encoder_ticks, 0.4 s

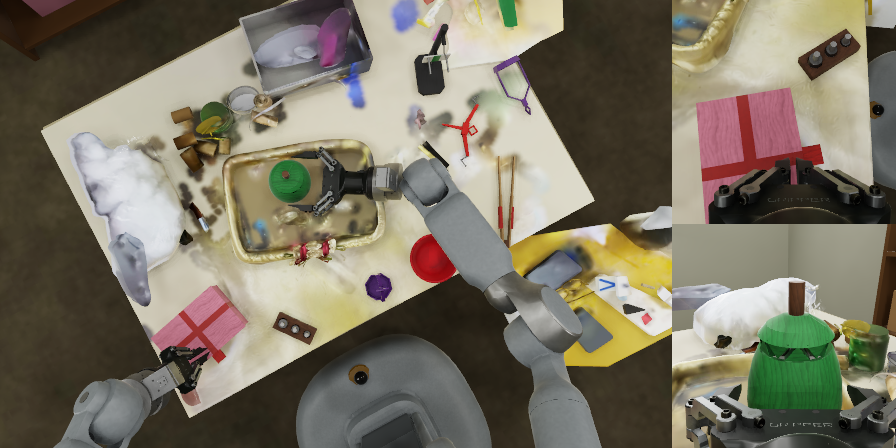R joints -31 68 -6 41 25 13 -51, 663 -96 73, 51 82 -27, 85 -53 0, 101. L joints -42 -38 118 -98 -53 14 35, 426 218 101, 2 -34 -94, -100 -6 0, 7. Camera 469 -108 1263, 5 -3 -100, -47 -88 0
1699,2817,1975,2514,2338,2194,1465,101,1568,1613,3391,936,1445,2212,2444,7

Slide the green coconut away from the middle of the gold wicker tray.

1704,2824,1973,2504,2336,2198,1467,70,1568,1613,3391,936,1445,2212,2444,8
